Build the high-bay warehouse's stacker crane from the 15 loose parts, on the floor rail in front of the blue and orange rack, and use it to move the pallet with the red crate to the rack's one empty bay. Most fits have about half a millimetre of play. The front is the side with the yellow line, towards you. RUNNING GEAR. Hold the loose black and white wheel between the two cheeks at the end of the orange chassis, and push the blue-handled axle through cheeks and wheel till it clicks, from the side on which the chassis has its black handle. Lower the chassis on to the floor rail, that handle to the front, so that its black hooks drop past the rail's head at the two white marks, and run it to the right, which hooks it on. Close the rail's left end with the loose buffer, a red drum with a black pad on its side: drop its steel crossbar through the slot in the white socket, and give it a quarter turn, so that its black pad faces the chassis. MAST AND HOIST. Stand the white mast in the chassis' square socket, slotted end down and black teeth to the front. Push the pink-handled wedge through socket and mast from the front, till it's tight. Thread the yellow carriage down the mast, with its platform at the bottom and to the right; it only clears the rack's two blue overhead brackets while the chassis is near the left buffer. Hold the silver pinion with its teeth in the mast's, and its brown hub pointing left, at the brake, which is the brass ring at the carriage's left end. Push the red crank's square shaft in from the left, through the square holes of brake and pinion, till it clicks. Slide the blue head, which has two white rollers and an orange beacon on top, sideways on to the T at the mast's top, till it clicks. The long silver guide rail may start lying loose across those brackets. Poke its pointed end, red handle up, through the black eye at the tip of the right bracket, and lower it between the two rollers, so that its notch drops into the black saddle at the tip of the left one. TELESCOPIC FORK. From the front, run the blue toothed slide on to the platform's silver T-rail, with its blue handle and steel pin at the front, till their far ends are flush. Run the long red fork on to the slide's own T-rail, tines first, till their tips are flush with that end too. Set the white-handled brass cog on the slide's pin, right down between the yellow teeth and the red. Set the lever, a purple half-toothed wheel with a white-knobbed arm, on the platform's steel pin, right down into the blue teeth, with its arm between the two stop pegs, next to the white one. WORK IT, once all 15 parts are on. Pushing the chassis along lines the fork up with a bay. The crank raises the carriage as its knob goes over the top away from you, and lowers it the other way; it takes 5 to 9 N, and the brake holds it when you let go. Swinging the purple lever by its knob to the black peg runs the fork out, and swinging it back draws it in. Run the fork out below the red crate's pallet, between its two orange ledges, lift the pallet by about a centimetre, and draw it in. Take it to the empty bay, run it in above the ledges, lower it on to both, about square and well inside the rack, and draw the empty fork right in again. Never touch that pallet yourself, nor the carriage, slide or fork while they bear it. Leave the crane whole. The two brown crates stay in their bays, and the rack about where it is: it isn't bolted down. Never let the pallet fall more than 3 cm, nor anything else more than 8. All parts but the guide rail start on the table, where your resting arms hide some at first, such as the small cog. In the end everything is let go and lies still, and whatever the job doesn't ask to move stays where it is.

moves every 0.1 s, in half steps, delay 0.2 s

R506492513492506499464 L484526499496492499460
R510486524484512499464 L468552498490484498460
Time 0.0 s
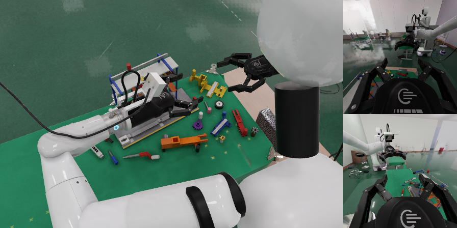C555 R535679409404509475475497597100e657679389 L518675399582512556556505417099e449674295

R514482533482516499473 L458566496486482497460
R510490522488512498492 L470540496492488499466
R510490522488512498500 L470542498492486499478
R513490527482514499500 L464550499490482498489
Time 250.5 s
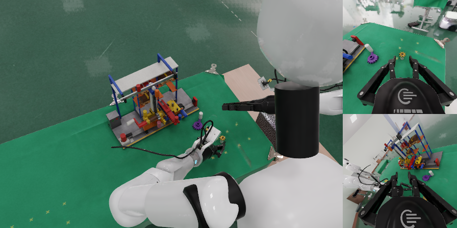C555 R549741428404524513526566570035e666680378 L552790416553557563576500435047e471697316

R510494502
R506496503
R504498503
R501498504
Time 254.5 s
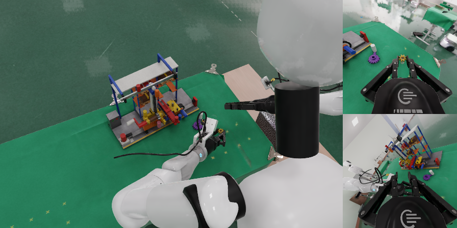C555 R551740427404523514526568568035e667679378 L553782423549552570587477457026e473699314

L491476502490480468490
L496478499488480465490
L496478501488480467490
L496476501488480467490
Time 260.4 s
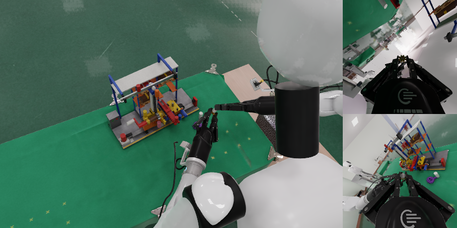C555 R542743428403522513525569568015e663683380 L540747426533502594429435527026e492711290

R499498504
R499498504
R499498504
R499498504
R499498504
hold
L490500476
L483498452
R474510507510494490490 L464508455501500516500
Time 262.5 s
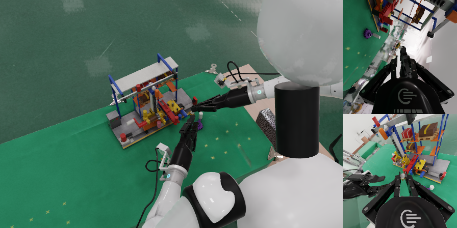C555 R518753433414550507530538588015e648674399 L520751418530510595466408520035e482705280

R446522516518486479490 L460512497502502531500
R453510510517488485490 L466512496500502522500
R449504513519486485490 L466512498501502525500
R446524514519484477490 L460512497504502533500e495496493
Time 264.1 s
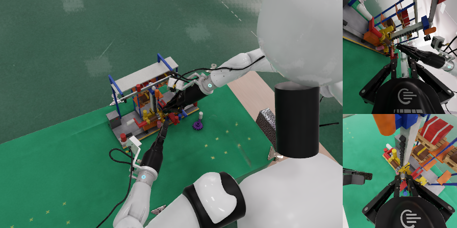C555 R490766440434575507511501599015e600658414 L492758417523521595537408511035e474700279

L480506498501502514500
L484506497500502512500
Re506512499 L484504497500502510500
Re506512499 L484506497502500511500
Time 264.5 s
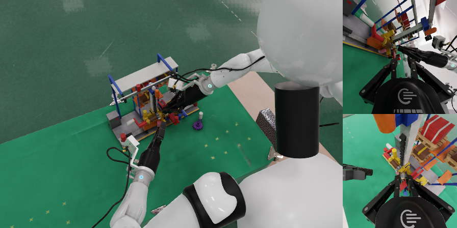C555 R490766440434575507511501599015e600658414 L489758417523522595544411510035e473699280

R504502501 L486506497502500511500
L496504499
R499498504
hold
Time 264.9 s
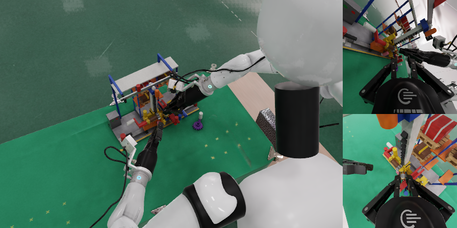C555 R490767440435575506510501599015e601659413 L486759416522523595550414509035e473699280

hold
hold
hold
hold
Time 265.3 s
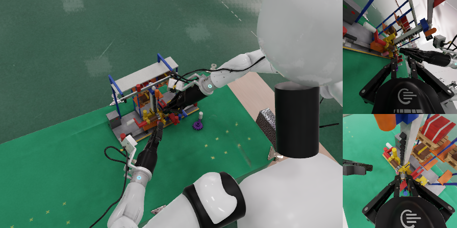C555 R490767440434575507511500599015e601660413 L486759416522523595551414509035e473699280

R500504498
R502506498
R502508500
R500506500
R498506500
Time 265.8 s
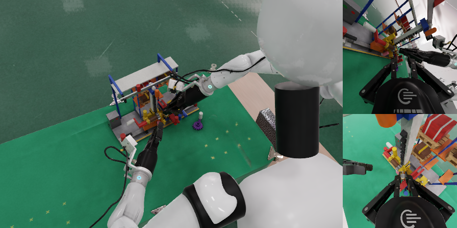C555 R490767440434575506511501599015e601660413 L486759416522523595551414509035e473699280

R498506500
R498512498
R500516498
R500514498
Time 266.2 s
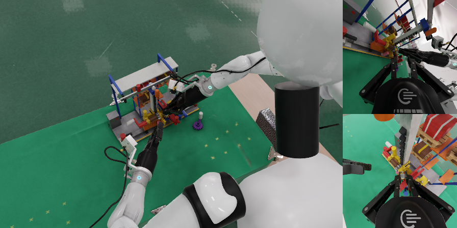C555 R490769440434575507511500599015e601661413 L486759416522523595551414509035e473699280

R502510498
R500508498
R500508498
R500508498
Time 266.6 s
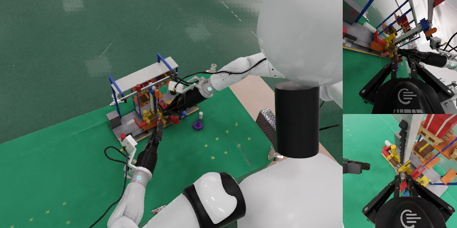C555 R490770440434575507511501599015e601663412 L486759416522523595551414509035e473699280

R500512498
R500514498
R500514498
R500512498e501520494
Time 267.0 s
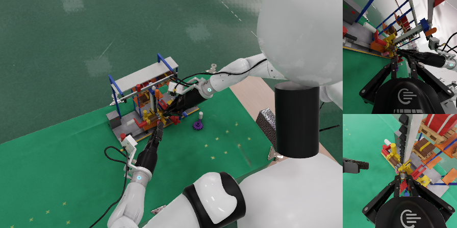C555 R490772440434575507511500599015e600665412 L486759416522523595551414509035e473699280

R500508498e501516494
R502506498
R500500500
hold
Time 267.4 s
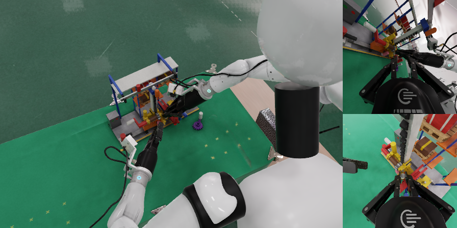C555 R490773440434575507511501599015e600667411 L486759416522523595551414509035e473699280

hold
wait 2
R500500500500500500514 L488502500499504514500
R500500500500500500508 L478502500499506528500
R500500500500500500506 L469500500500506535500
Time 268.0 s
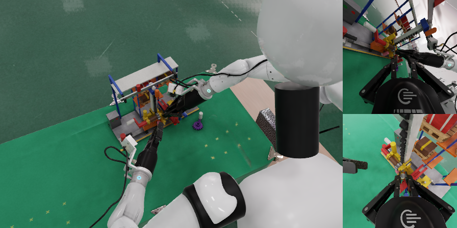C555 R490773440434575507511501599015e600667411 L486760416522523595552415509035e473699280

L472500499502508535500
R519478497 L472504497499508536500
R537458497 L470502498501508537500
R555450508503502505515 L476500500500506531500
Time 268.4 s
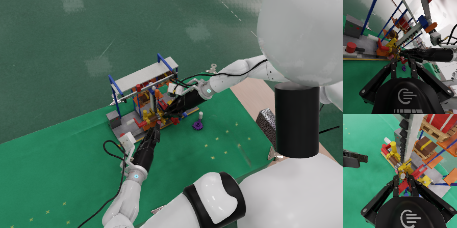C555 R490773439434575506511501599023e602666411 L481760416520528594571430506035e470697279

R565456514505506507515 L478504498500506524500
R571464511505508507511 L482498501500506522500
R545476510505504505500 L486498499499504514500
R545490510501504504500 L487496502501504514500
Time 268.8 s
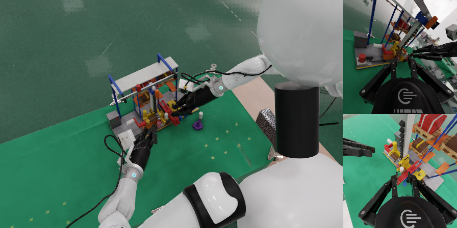C555 R501765439432573508513501599036e614658414 L477761416518532593584446502035e468695278

R560500505497506506500 L486500501501506518500
R579510505495508505500 L482500501500506520500
R558510503495506503500 L486500499499504516500
R553518502496508501500 L488498500499504516500
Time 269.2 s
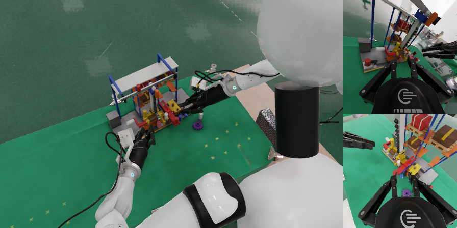C555 R511763440430571511516500599037e626657414 L474761416518534592590457499035e467694278

R555524500497508504500 L484498499500506520500
R569534503497508504500e566544464 L480500498500508522500
R551526501496508501500 L486498501499506514500
R535542500498508500500 L486500501499506514500
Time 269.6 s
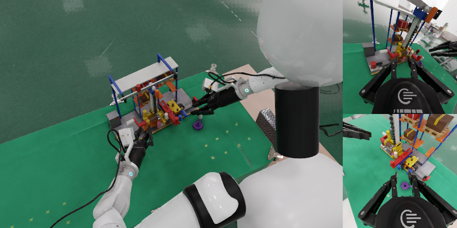C555 R522766441429569513519502598037e637662409 L472762416517537591595469495035e465692278

R522554502502506500500 L484504499501506518500e500500500
R531570498500508498500 L482502499500506520500e498498500
R521550496498508498500 L490500498499506514500
R511540498500506500500 L494498499500506512500
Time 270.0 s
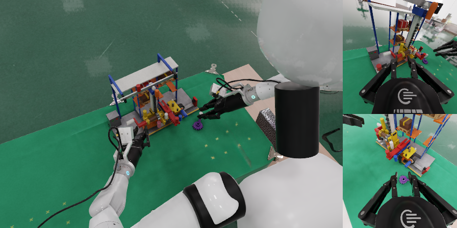C555 R530775441430570516524502597037e642670405 L468762416516539591598480492035e464691279

R506536503e500538480 L490498500500504512500
R509540498500504500500 L492500500500504510500
R505532495500506500500 L492498500500504508500
R502522498 L494500499499504506500
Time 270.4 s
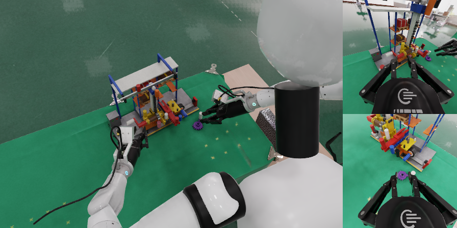C555 R533784442431570519527501596037e642676401 L467762415515540590599489488035e463690279

R502518498 L496498499499502506500
R502516498 L496498499499502506500
R502516498500502500500 L498498500
R502516498 L496500499501502504500
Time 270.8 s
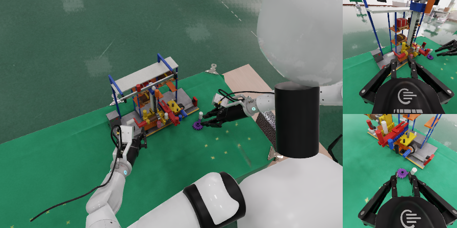C555 R533788441431570521529500596037e642680399 L466763416515541590599493487035e463690279

R502514500 L496500501501502504500
R502510500500502500500
R500506498 L502496500
L504498501
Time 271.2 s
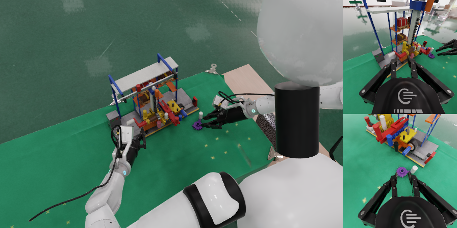C555 R534791442432570521530500595037e641683397 L465763415515542590599496486035e462689279

R496496499
R498498500
hold
hold
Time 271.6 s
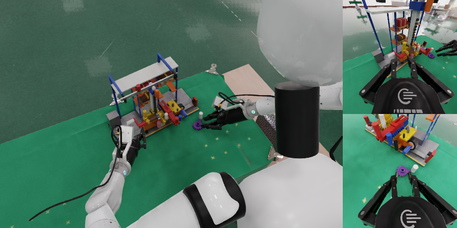C555 R534792441432570522530500595037e641683397 L465763415515542590599496486035e462689279

hold
hold
R487516506
R471532511
R465530504
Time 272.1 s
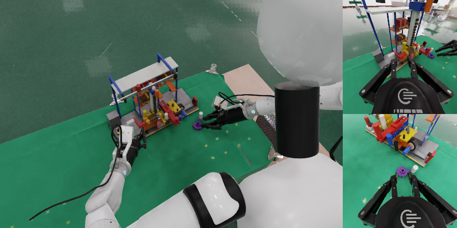C555 R534792442432570522530500595037e641684397 L465763416515542590599496485035e462689279

R468524496
R482512499
R492502499
R499502496500500500463
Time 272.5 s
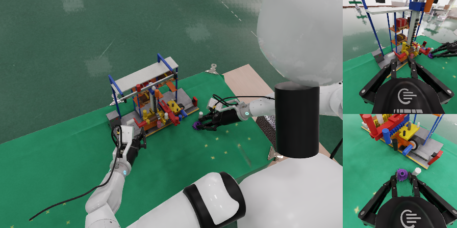C555 R529797444432570522530499595037e635690395 L465763416515542590599496485035e462689279

R499502496500500500463
R501504496498500498474
R501504496498500498483
R501504496500498500483
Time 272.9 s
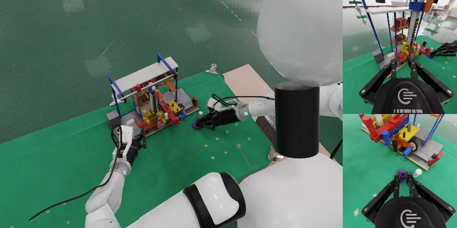C555 R528797444432570522531500595018e634690395 L465763416515542590599496485035e462689279

R501502496500498500483
R503492496
R501480496
R499454504
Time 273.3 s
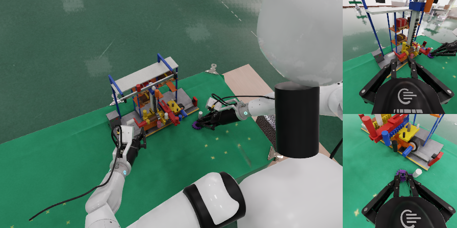C555 R528797443432570522531500595018e634689396 L465763416515542590599496485035e462689279

R495432515
R496448520506500501490
R499476518
R499494506
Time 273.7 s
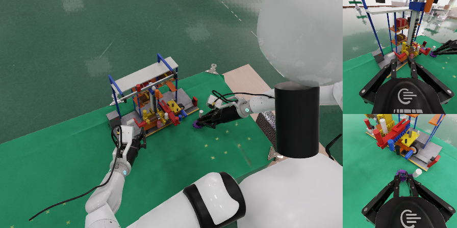C555 R528790442432571521531501595018e636681401 L465763416515542590599496485035e462689279

R498496502
R498496502
R497494504
R497496504
R497496504
hold
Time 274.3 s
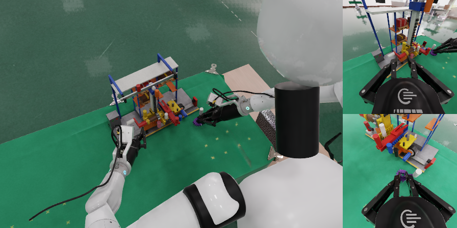C555 R528788443432570522531500595018e636678403 L465763416515542590599496485035e462689279

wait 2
R482478511500496500490 L493504505499508516494
R464456520 L486508510498514530494
R468460520 L484506507498508522500
R466460518504496503490 L485508505498508522500
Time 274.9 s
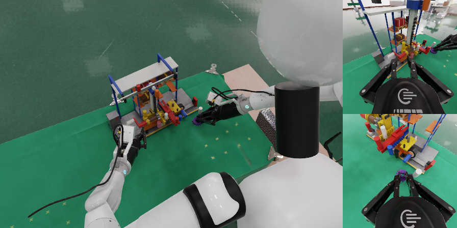C555 R526786444432570521529500596018e635677404 L465763416516543589598503482032e462689280

R463458515502494502490e479478514 L486510508498514530500
R468466516 L486506508500510522500
R466464520500498502490 L484508507498510522500
R462466519498496500490 L484512509498514530500
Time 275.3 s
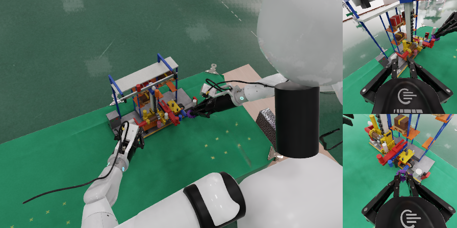C555 R519777448430569520527499596018e630671408 L463764418515546587595519474030e459687283

R464466518 L486506510500510524500
R459472521500498500490 L487510506498510522500
R451480521498494498490 L486510508496514530500
R458478519e465510502 L484506507498510522500
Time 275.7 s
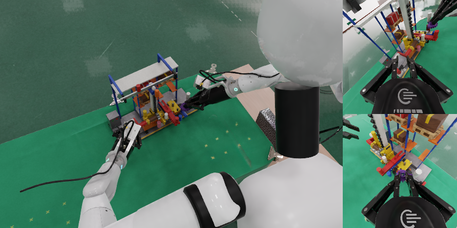C555 R513771452430569518525499597018e625668411 L461766419514549586588534466030e458686285

R454480516e462514499 L486506508500510520500
R461496515498496500490 L486510508498514524500
R456492516 L492506509498512520500
R471510505 L488504510498512522500
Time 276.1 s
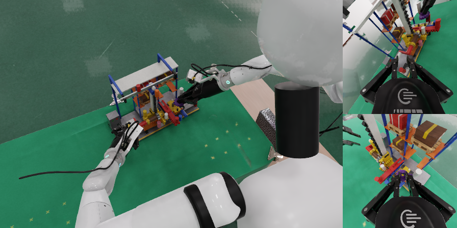C555 R505767457430569517522499598018e617669411 L458768420512553584577548458030e456685288

R482530497498498500490 L485510505498512522500
R491536496 L484506507498512520500e500500512
R491522494 L491506504499508514500
R495510493 L496504509499510518500
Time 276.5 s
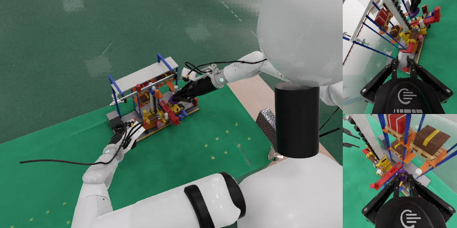C555 R500770460430569516520498598018e610673410 L456769422512556582565558451030e455683291

R499504496 L492508509498514520500
L488504510498514520500
L488508510498512520500
L494506511498514522500
